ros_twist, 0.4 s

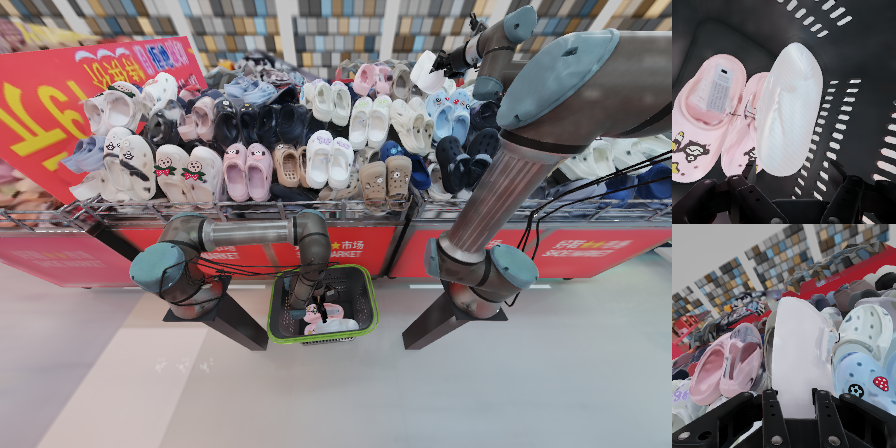R 718 -415 1254, 86 23 -45, 2 -90 -42, 35. L 78 78 246, -49 -11 -86, -78 -40 49, 83. Camera -263 0 1399, 68 0 -73, 0 -100 0

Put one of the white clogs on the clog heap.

right_twist: {linear: {x: 0.000, y: 0.000, z: 0.000}, angular: {x: 0.00, y: 0.00, z: 0.00}}
right_gripper: {position: 0.000}
left_twist: {linear: {x: -0.001, y: 0.000, z: -0.013}, angular: {x: 0.00, y: 0.01, z: 0.00}}
left_gripper: {position: 0.083}
